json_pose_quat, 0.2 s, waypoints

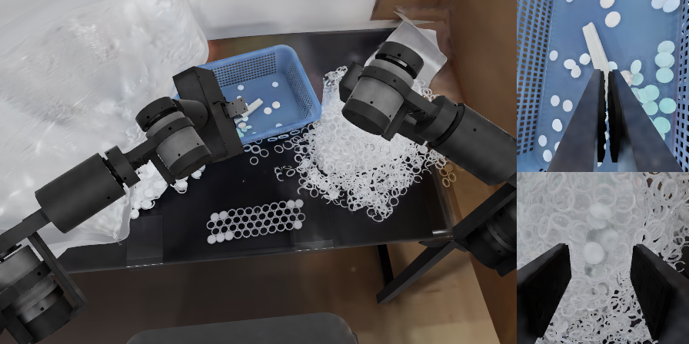R 510 -281 97, 25 -21 -94, -65 -76 -1, 39. L 582 -9 51, 47 -35 -81, -88 -28 -39, 1. Camera 66 -6 868, 43 -4 -90, -10 -100 0
{"right": {"position": [0.510, -0.281, 0.097], "rotation": [0.056, 0.924, -0.343, 0.157], "gripper": 0.039}, "left": {"position": [0.582, -0.009, 0.051], "rotation": [0.011, -0.738, 0.600, -0.308], "gripper": 0.001}}

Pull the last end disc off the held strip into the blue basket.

{"right": {"gripper": 0.037}, "left": {"gripper": 0.000}}
